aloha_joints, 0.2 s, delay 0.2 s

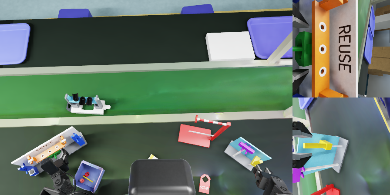R joints 110 -45 -59 -142 95 -9 25, 171 -473 181, 56 -18 -81, 30 95 0, 34. L joints 46 67 -25 -105 65 -43 50, 249 510 79, 73 49 -47, 56 -83 0, 84. Camera 76 23 1252, 38 2 -92, 1 -100 -2
[0.810, 1.162, -0.434, -1.832, 1.137, -0.755, 0.865, 0.79, 1.916, -0.790, -1.031, -2.476, 1.652, -0.156, 0.430, 0.32]

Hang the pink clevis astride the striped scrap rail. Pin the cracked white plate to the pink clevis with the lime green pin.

[0.920, 1.214, -0.432, -1.919, 1.062, -0.836, 0.968, 0.79, 1.916, -0.790, -1.031, -2.476, 1.652, -0.156, 0.430, 0.32]
